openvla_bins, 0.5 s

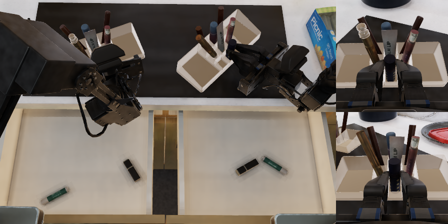R 157 -151 888, -71 -59 38, 70 -66 29, 18. L -160 -132 856, -38 -64 66, 92 -35 19, 18. Camera 810, 2 -39 -92

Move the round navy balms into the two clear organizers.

128 127 129 128 128 128 18 128 129 129 128 128 128 22
